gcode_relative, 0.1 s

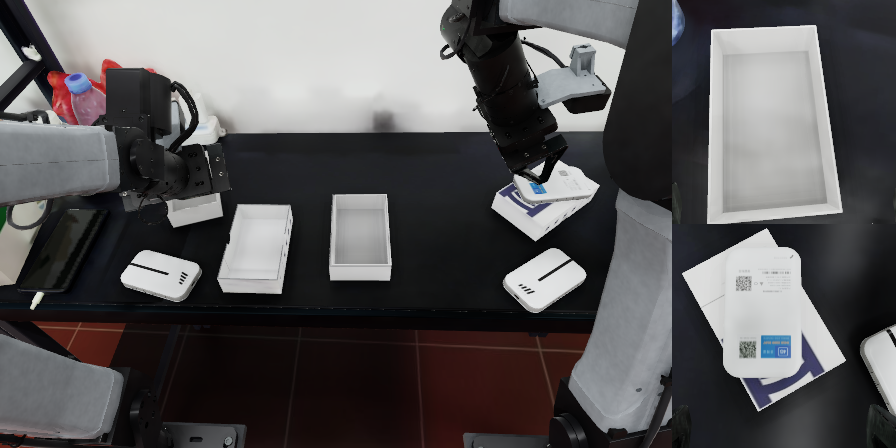R 365 -234 130, 8 -49 -87, -99 -14 -1, 85. L 357 258 86, 65 15 -74, 26 -96 3, 97. Camera -94 -8 519, 65 6 -76, 4 -100 -4

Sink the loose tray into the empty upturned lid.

T1 G91 G1 X1.9 Y-3.8 Z-4.1 A0.0 B0.1 C-0.3 S85.4
T2 G91 G1 X0.0 Y0.0 Z0.0 A0.0 B0.0 C0.0 S98.2
